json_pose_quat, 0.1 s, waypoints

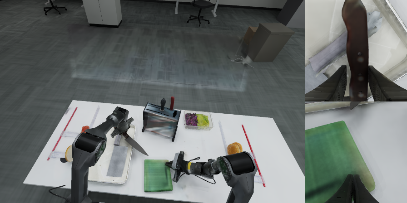R 241 -71 36, 26 78 -56, 95 -30 1, 0. L 405 211 67, 6 8 -99, 79 -61 0, 26. Camera -57 24 897, 66 2 -75, 6 -100 3
{"right": {"position": [0.241, -0.071, 0.036], "rotation": [0.270, -0.712, -0.525, -0.380], "gripper": 0.000}, "left": {"position": [0.405, 0.211, 0.067], "rotation": [0.022, -0.895, -0.443, -0.047], "gripper": 0.026}}

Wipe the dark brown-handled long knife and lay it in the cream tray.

{"right": {"position": [0.237, -0.072, 0.029], "rotation": [0.264, -0.718, -0.532, -0.364]}, "left": {"position": [0.409, 0.213, 0.070], "rotation": [0.020, -0.897, -0.439, -0.056], "gripper": 0.000}}
